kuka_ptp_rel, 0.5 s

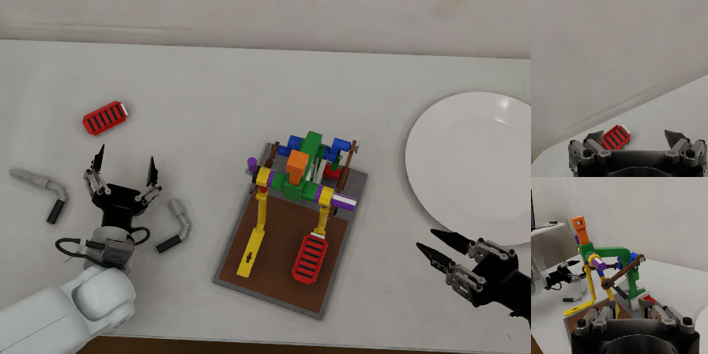R joints -21 -1 -53 111 74 16 -22, 431 -214 221, 58 72 -37, 72 -67 -17, 34. L joints 33 -46 43 -75 -36 -11 -48, 611 289 65, 99 7 -15, 0 -91 -42, 89. Camera 113 -1 1092, 42 3 -91, 8 -100 0

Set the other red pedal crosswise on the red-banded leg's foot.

R: GRIP(35.1)
L: PTP_REL {A1 0.24, A2 -1.71, A3 -1.75, A4 0.41, A5 -3.14, A6 0.51, A7 -1.23}
L: GRIP(89.4)
